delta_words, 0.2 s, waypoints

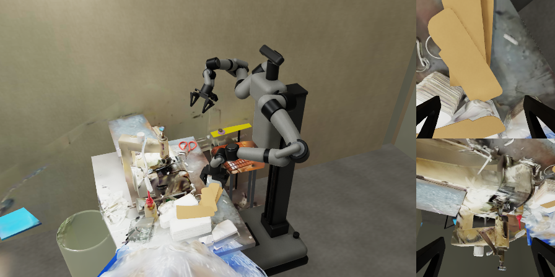R -56 977 1720, -45 80 -40, 71 4 -70, 89. L 30 1187 1337, -2 100 2, 95 3 -32, 84. Camera 1320, 0 56 83, 100 0 0

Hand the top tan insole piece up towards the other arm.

R right 1 down 13 near 8 tipaway 1 ccw 3 tipright 1 close 1 L left 6 down 8 near 5 ccw 6 close 1
